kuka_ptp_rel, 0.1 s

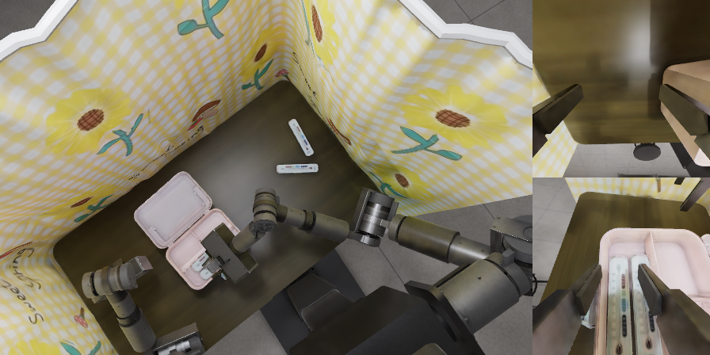R joints 138 -114 -123 -60 44 83 -52, 345 226 156, -6 68 -73, 99 14 5, 37. L joints -115 -87 104 -110 -12 133 -21, 450 428 137, -1 0 -100, 3 -100 0, 80. Camera 313 54 1350, 14 -9 -99, -54 -84 0

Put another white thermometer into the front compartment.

R: PTP_REL {A1 0.08, A2 0.54, A3 0.40, A4 -2.96, A5 0.07, A6 2.44, A7 1.46}
R: GRIP(49.1)
